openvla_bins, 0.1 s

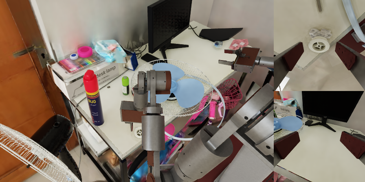R 474 -188 1160, -79 -22 57, 53 -70 48, 84. L 15 163 920, 0 66 75, 99 7 -7, 66. Camera 816, 0 -70 -71

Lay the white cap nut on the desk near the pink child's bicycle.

128 128 128 128 128 128 255 128 131 131 128 128 128 201
